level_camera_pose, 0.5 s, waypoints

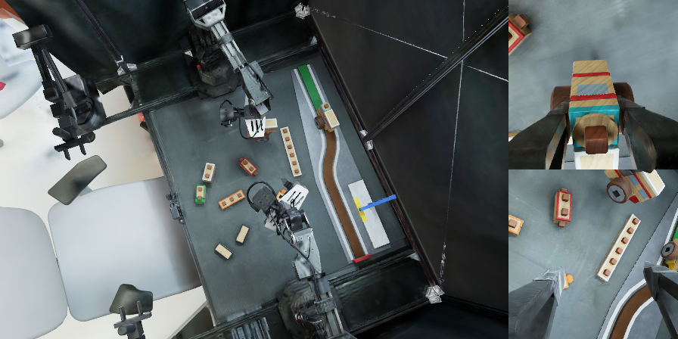R 73 1074 155, -24 73 63, 59 -41 70, 61. L 9 1221 393, -9 99 -6, -12 5 99, 31. Camera 1349, 1 98 20, 100 -1 0
R518769289476573563559459570061 L502805348491599494488505599031

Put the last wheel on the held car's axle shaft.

R518767289476573564560459569063 L521808383477595520430469565000
